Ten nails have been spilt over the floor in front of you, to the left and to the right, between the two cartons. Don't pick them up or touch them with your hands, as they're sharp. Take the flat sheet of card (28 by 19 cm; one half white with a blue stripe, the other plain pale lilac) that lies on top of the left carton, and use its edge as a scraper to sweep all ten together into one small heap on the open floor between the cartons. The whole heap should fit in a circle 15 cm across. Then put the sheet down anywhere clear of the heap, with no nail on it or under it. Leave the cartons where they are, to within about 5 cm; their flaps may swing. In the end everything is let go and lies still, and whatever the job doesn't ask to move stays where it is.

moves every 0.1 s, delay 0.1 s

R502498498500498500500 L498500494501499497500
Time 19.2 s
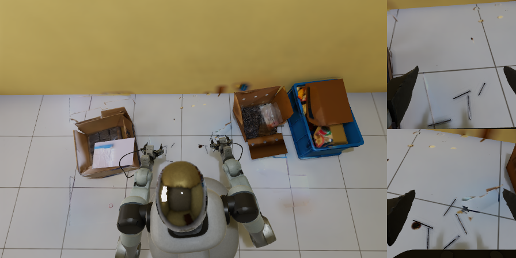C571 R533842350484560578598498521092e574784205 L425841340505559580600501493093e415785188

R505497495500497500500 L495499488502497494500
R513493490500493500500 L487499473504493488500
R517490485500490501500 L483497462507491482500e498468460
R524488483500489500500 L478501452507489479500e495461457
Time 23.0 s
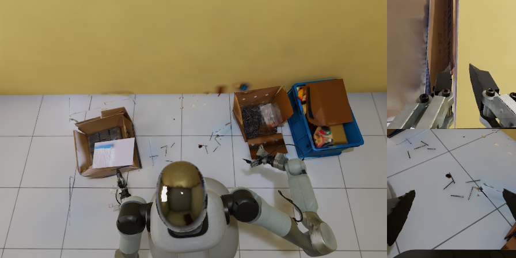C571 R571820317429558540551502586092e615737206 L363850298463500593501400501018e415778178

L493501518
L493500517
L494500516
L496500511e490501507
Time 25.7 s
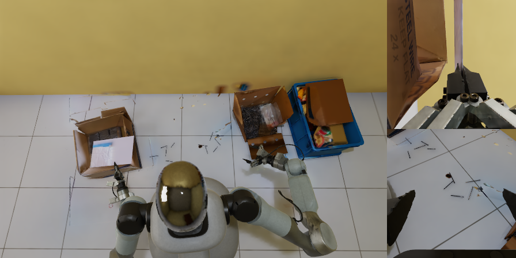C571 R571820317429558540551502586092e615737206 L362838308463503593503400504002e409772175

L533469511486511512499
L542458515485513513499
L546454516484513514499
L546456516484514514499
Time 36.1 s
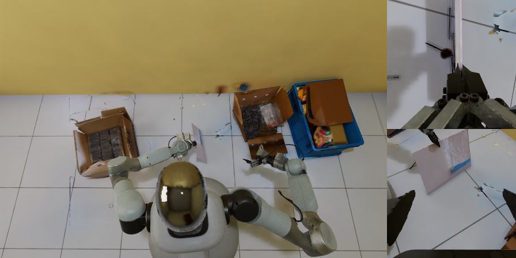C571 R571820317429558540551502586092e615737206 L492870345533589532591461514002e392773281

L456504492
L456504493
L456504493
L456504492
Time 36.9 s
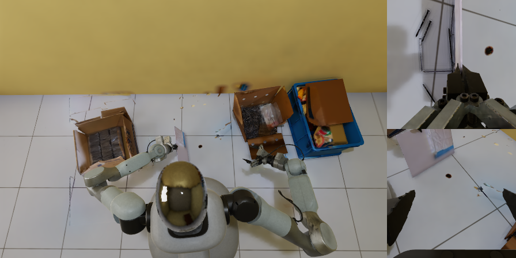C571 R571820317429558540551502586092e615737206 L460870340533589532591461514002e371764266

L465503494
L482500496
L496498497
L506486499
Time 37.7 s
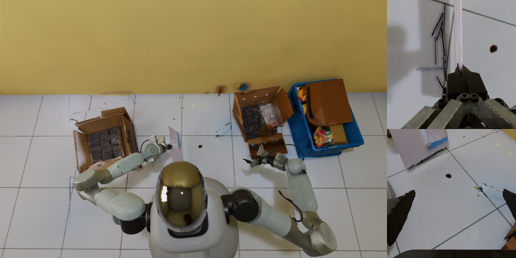C571 R571820317429558540551502586092e615737206 L453860338531590531592463515002e364758262

L507480500
L502493498
L500497500
hold
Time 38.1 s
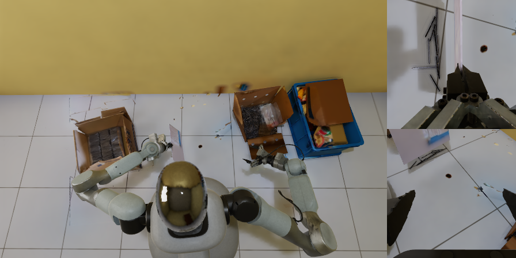C571 R571820317429558540551502586092e615737206 L455853338532590531592462515002e363757261

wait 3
L499500500500504500499
L499501499500507500499
L494504497500513502499
L492506493500520502499
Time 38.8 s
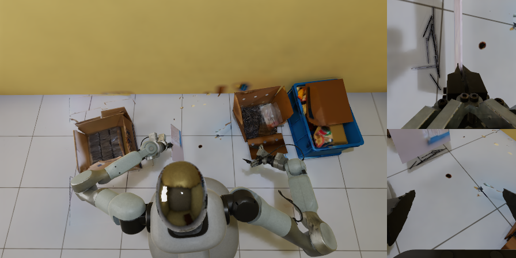C571 R571820317429558540551502586092e615737206 L455853337535589528592462506002e363755261

L490507493500524502499
L489508492500525502499
L491508491500525502499
L492508490500526503499e501474528
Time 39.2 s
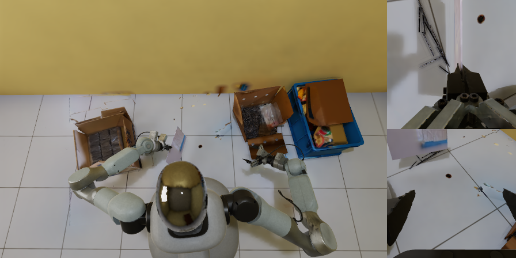C571 R571820317429558540551502586092e615737206 L453855333541590515589464472002e362751265

L495508489501526502499e504466537
L494508488501526502499
L493509485501526503499
L496508485501527502499e512481528
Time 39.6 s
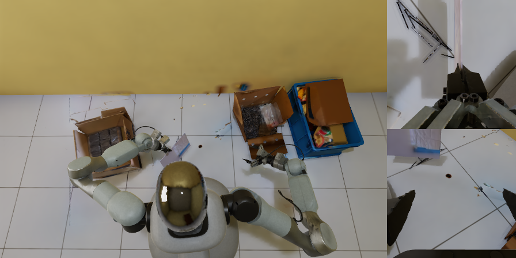C571 R571820317429558540551502586092e615737206 L452857327542591499572466439002e363741277

L498507483501527502499e515481529
L496508483501526502499
L497508480501526501499
L497508480501527501499
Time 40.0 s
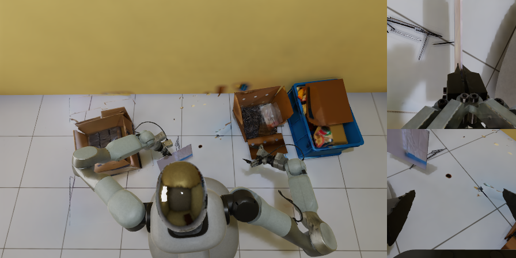C571 R571820317429558540551502586092e615737206 L453860320537592485542469415002e369734287

L498508480501525501499e521485526
L499509482502523501499e522487525
L496516491501514502499
L498521500500505501499
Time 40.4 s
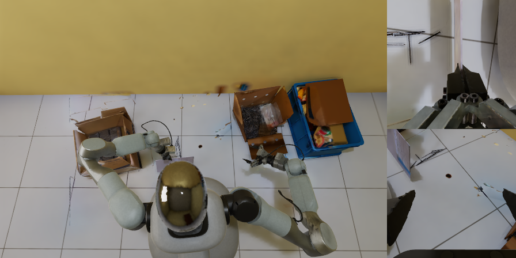C571 R571820317429558540551502586092e615737206 L453863312529592475511471405002e375730296

L496518506
L496512506
L497508511
L498507513
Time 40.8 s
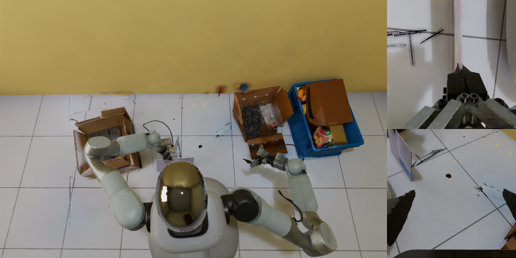C571 R571820317429558540551502586092e615737206 L453869314528592474508471405002e379733299

L497505522e514500510
L497505532e516500512
L495503539
L493503542
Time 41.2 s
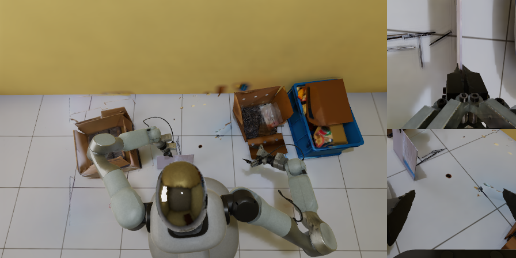C571 R571820317429558540551502586092e615737206 L453870321529592472507469405002e384734303

L493503543
L493502542
L493503540
L494503539
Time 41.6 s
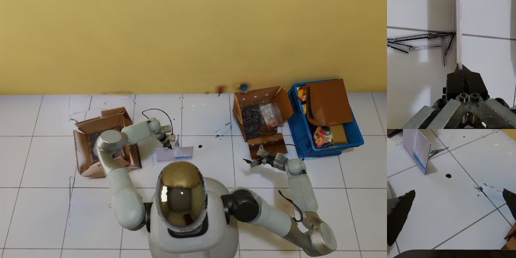C571 R571820317429558540551502586092e615737206 L451870336529592473507470405002e391735307

L494503539
L493503540
L493503537e521517503
L493503535e521518502
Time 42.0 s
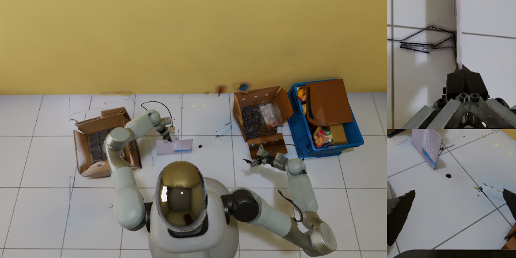C571 R571820317429558540551502586092e615737206 L450870349529592473507470405002e399738310

L495500522
L495498511
L496490498
L497483491
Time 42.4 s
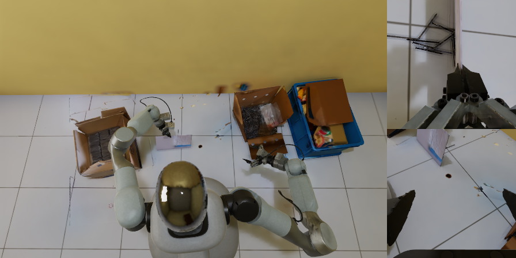C571 R571820317429558540551502586092e615737206 L449869356528592474508471405002e402740311

L501471487
L504464486
L504472491
L504484494e489493496
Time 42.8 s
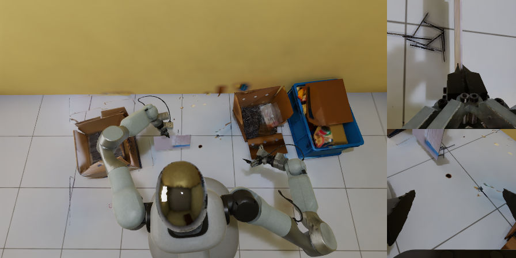C571 R571820317429558540551502586092e615737206 L448857352528593475509471405002e394731309

L502494496e495500497
L501498498
hold
hold
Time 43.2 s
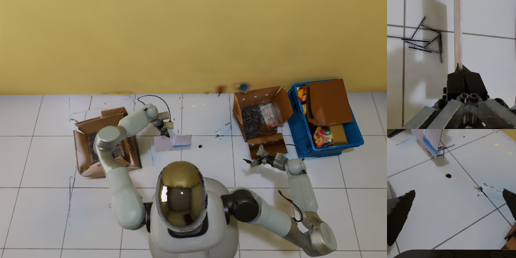C571 R571820317429558540551502586092e615737206 L449854351528593475508471405002e391730308

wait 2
L500501503501500500499
L501501506503500500499
L503504525514502500499
L505505540523504501499
L507507544525504500499
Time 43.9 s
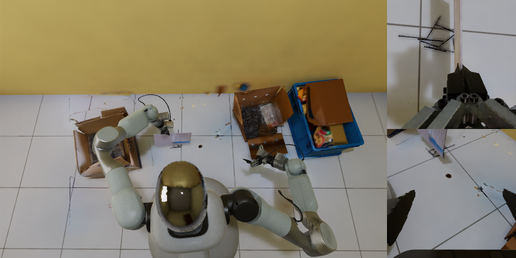C571 R571820317429558540551502586092e615737206 L448856359526596488507486401002e390730308

L508510543525505499499
L503517537523504499499
L502522533521503499499e497525492
L501524515512502500499e500524493
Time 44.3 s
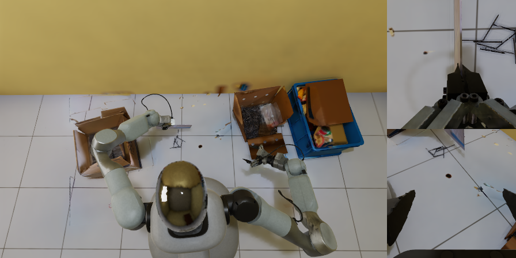C571 R571820317429558540551502586092e615737206 L450861378525594522501523403002e388732306

L500523499
L500515497
L500509496
L500506492
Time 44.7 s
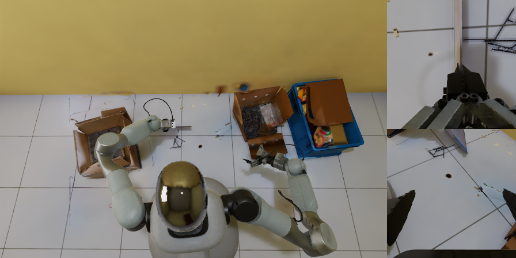C571 R571820317429558540551502586092e615737206 L450869379525593528500529404002e388739304

L499506487
L499506477
L499505469
L500505464
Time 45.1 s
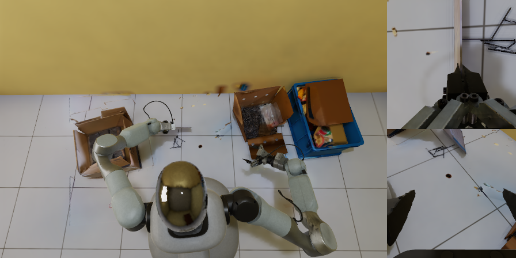C571 R571820317429558540551502586092e615737206 L449869375525592530501531405002e385739302

L501505463
L501505465e485504487
L501504467e486504487
L502502478
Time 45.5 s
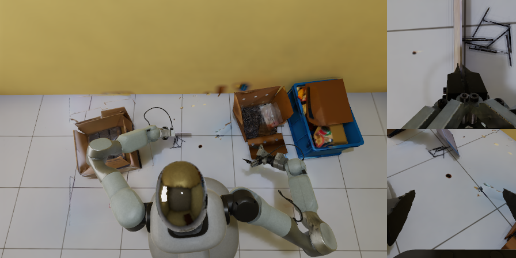C571 R571820317429558540551502586092e615737206 L449869364525592530500531405002e379739297

L502500489
L501491500
L501483507
L501470514
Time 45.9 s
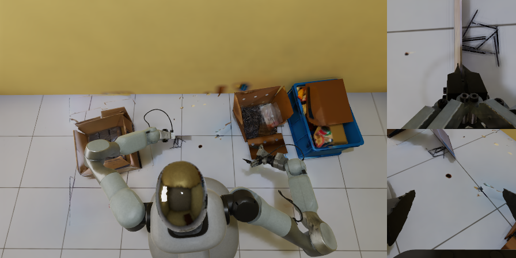C571 R571820317429558540551502586092e615737206 L449867360525593528500529404002e377737296

L501463513
L502471509
L503482505
L502493500
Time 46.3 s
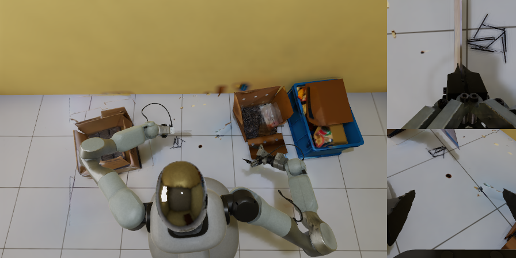C571 R571820317429558540551502586092e615737206 L449856365525593528500529404002e375731296

L501497501
hold
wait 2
L498499499500498497499
L495498498500496494499
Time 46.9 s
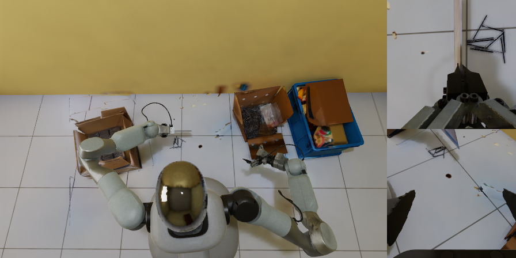C571 R571820317429558540551502586092e615737206 L450854365526592528501529404002e374731295

L489498492500491488499
L487496487500487483499
L482496484500484480499
L484494484500484478499
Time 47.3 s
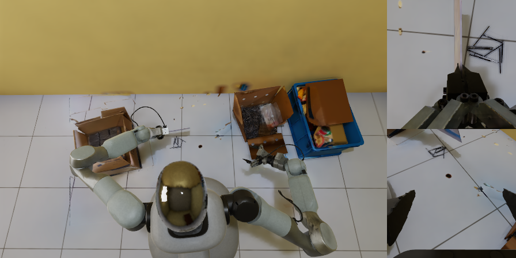C571 R571820317429558540551502586092e615737206 L445852362539585535521529407002e365733284

L482495483500484478499
L482495484501483478499
L482496483500483479499
L482496483500484479499
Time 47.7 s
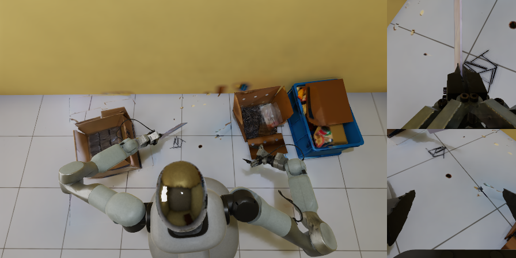C571 R571820317429558540551502586092e615737206 L438849356555568549552519416002e357736267

L481494485500484478499e491510469
L478497485500484479499e494511472
L477497485500483479499
L479497484500483479499
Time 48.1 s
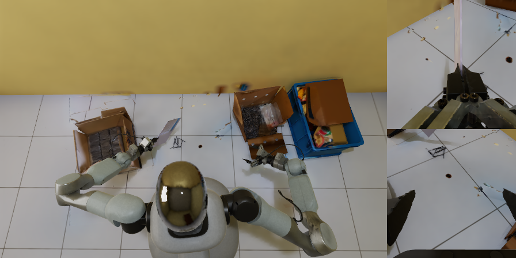C571 R571820317429558540551502586092e615737206 L431845350560547564573499432002e354739255

L478498483500484479499
L477498483500484479499
L475500483500484479499e503520474
L476499482500484479499e505530452
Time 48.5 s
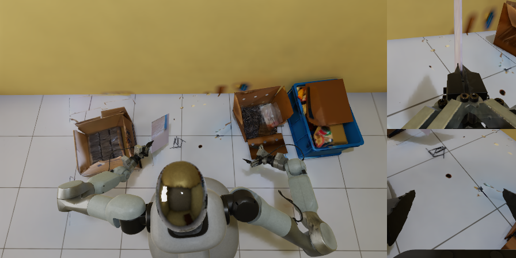C571 R571820317429558540551502586092e615737206 L422842344555526580583473451002e354745247

L471500482500483479499
L467499483500483479499
L464499482500483479499
L464499481500483479499
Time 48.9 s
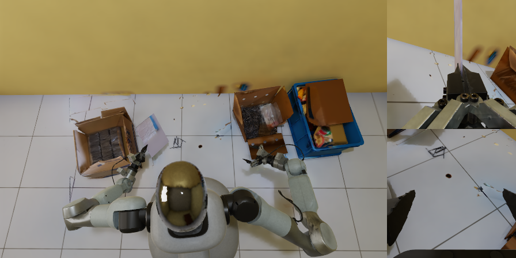C571 R571820317429558540551502586092e615737206 L411840336540509591579447471002e359756227

L464502479500483479499e518519459
L463502478500483479499e521519456
L457502477500482479499
L457502478500483479499
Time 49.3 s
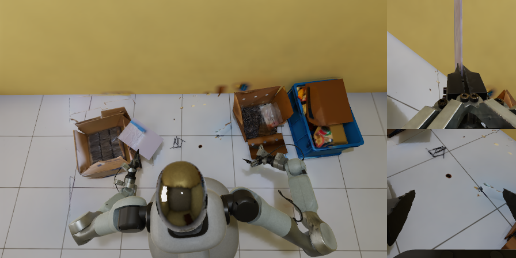C571 R571820317429558540551502586092e615737206 L396839328516497599563423488002e366763212

L458503477500483479499
L457503476500483479499e521507465
L457503475501484478499e521505465
L454501475501483478499
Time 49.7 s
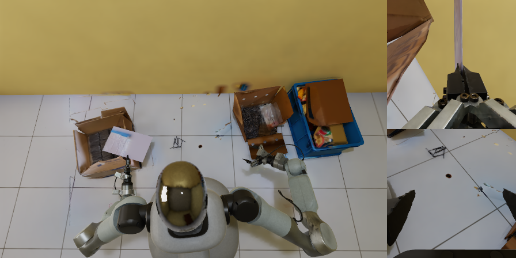C571 R571820317429558540551502586092e615737206 L379840318490495599536407499002e373766200

L457501477500483479499
L460501478501484479499
L473510484501489486499
L483519490500494493499e522515488
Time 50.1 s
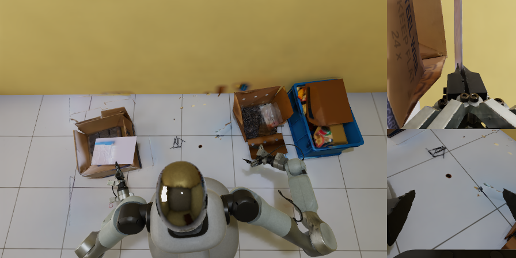C571 R571820317429558540551502586092e615737206 L362841308466499594506400501002e379765192

L491522495500497497499e524518492
L492519496
L496512499
L499506499
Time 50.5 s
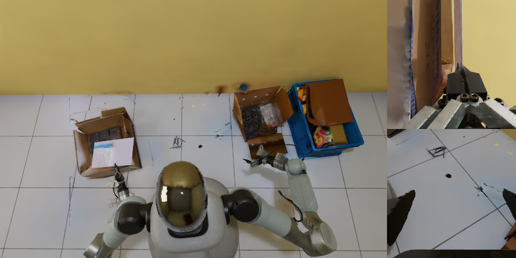C571 R571820317429558540551502586092e615737206 L358848307462500593501400501002e385771190

L501503498
L501502499e504501496
L501502499
L499502497
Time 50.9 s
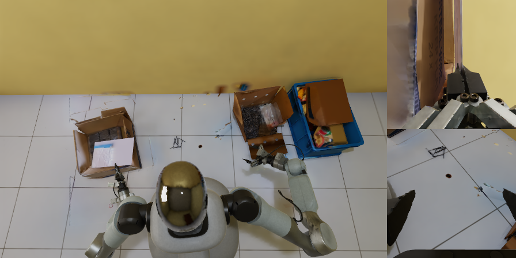C571 R571820317429558540551502586092e615737206 L358849307463500593502400500002e386772191

L500502497
L500501498
hold
hold
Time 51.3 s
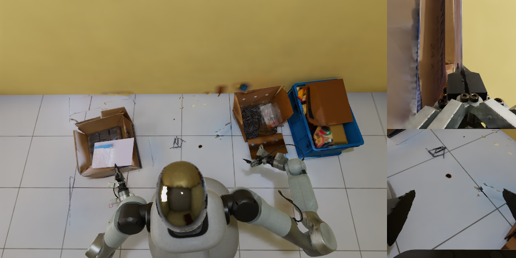C571 R571820317429558540551502586092e615737206 L358849306462500593501400501002e386772190

L500500500500500500515
L500500500500500500515
L500501500500500500512
L500501500499500500505
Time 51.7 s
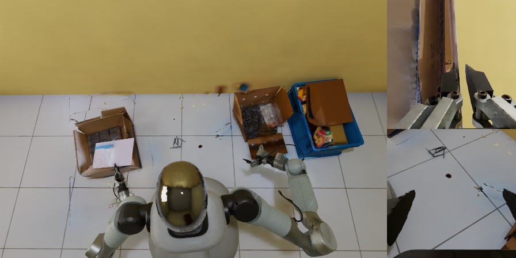C571 R571820317429558540551502586092e615737206 L358849306462500593502400501013e386772190

hold
hold
hold
L501499497
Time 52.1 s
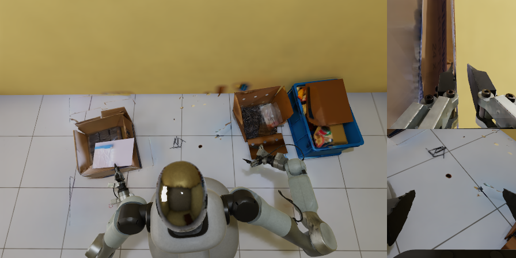C571 R571820317429558540551502586092e615737206 L358850306462501593502400502015e386771190

L503499494
L506500483
L509500475
L511497471500500499519
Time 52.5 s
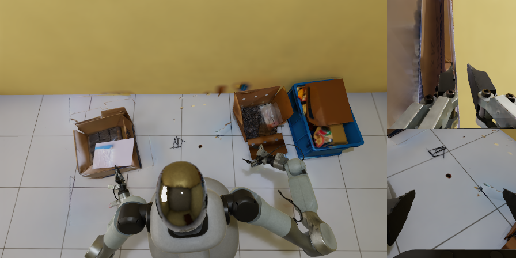C571 R571820317429558540551502586092e615737206 L360849302462501593502400501015e387770188

L512491472500500499519e507488479
L510485476500500500540e505484477
L508481478500500500533
L507480482500500500540
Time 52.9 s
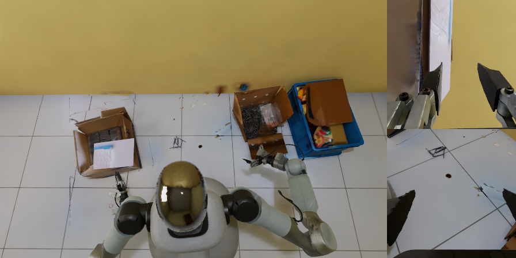C571 R571820317429558540551502586092e615737206 L364845291462501593502400502046e389764180

L508482483500500499531
L506487488500500499528
L503492493500500500516
L501495498500500500508e504498495
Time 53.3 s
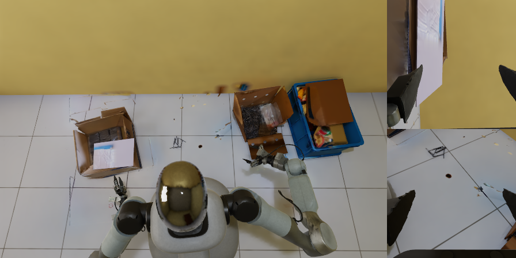C571 R571820317429558540551502586092e615737206 L367839284462501593501400502087e388758175

Le505500496
hold
hold
hold
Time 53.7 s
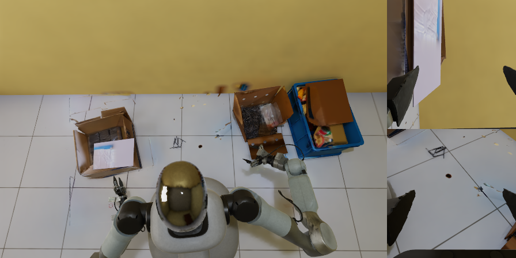C571 R571820317429558540551502586092e615737206 L367838284462501593501400502092e389757174

hold
hold
hold
hold
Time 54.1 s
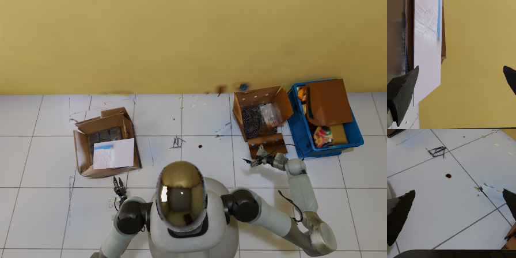C571 R571820317429558540551502586092e615737206 L367838284462501593501400502092e389757174

hold
hold
hold
hold
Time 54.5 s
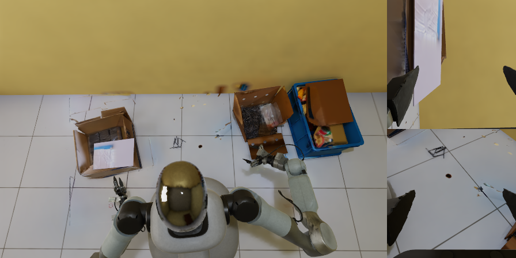C571 R571820317429558540551502586092e615737206 L367838284462501593501400502092e389757173

hold
hold
hold
hold
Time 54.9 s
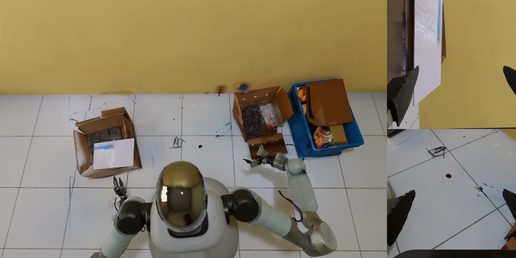C571 R571820317429558540551502586092e615737206 L367838284462501593501400502092e389757173

done
